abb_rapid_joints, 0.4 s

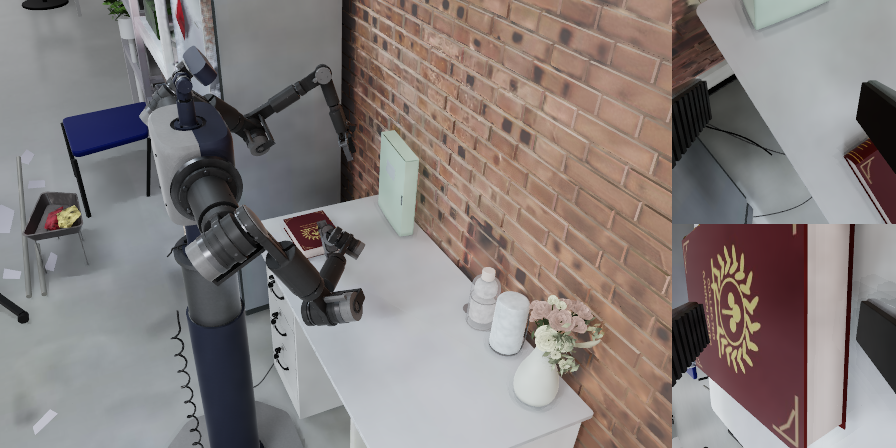R joints -60 92 36 -70 51 46 42, 432 182 49, 18 76 -63, 2 -64 -77, 73. L joints -134 -72 104 -80 -40 103 14, 649 448 212, 24 -29 -93, -52 -84 13, 75. Camera -204 -1516 1366, 31 77 -56, 93 -37 0
T_ROB_R: MoveAbsJ [-60.0,91.9,36.0,-69.6,51.5,45.9,42.3], vmax, fine, tool0;
T_ROB_R: g_MoveTo 73.5;
T_ROB_L: MoveAbsJ [-134.4,-71.5,103.6,-80.4,-40.4,102.8,13.9], vmax, fine, tool0;
T_ROB_L: g_MoveTo 74.8;

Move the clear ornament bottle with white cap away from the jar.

T_ROB_R: MoveAbsJ [-57.8,86.4,36.7,-78.1,52.5,51.6,46.0], vmax, fine, tool0;
T_ROB_R: g_MoveTo 74.8;
T_ROB_L: g_MoveTo 74.7;
